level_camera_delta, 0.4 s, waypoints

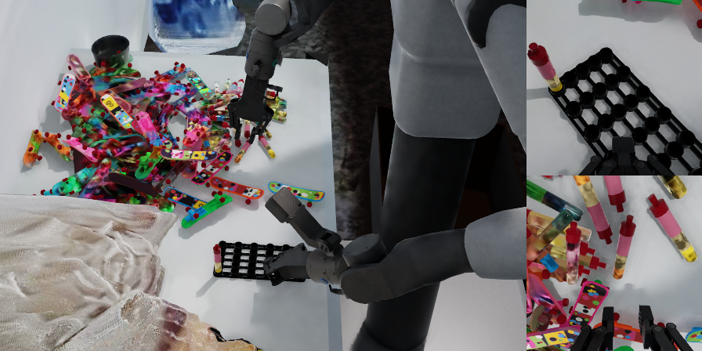R -38 942 1143, -20 96 -20, 96 16 -22, 22. L 7 987 848, -58 61 55, 69 0 73, 0. Camera 1010, 0 68 74, 100 0 0

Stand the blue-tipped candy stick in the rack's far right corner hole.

R497509527492521483501 L500500500500500500500
